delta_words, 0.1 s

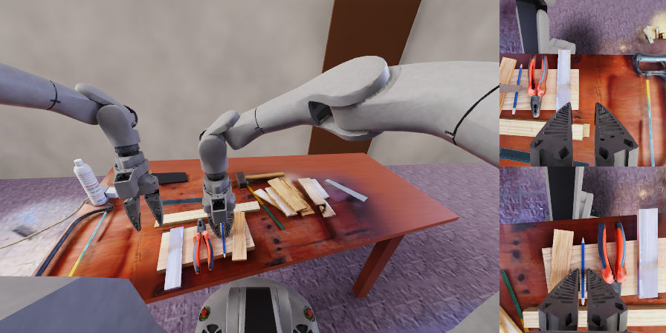R -97 524 433, 0 100 0, -98 0 -18, 17. L -327 462 418, 5 98 -17, -96 0 -27, 57. Base. Camera 562, 0 51 86, 100 1 0

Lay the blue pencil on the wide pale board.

R right 1 up 2 tipaway 0 open 2 L right 0 open 1 B500500500
